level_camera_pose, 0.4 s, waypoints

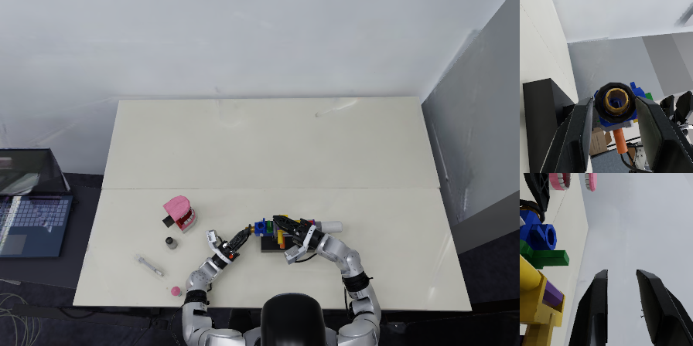R 36 940 332, -87 7 49, -9 -100 0, 22. L -51 1053 334, 69 -25 69, -9 -96 -25, 33. Camera 1138, -1 89 45, 100 1 0
R509735333413507549491400500022 L487763334569475569491404475033

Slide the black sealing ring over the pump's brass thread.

R509735333413507549491400500021 L489763334568475569491404475000
